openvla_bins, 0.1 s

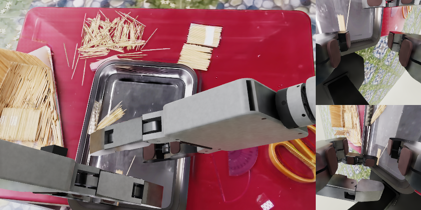R -56 76 556, -72 25 65, 70 25 67, 101. L -45 154 547, 70 34 63, 70 -15 -69, 102. Camera 611, -7 -36 -93

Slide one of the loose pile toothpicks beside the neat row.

124 128 128 128 128 128 255 128 128 128 128 128 128 255
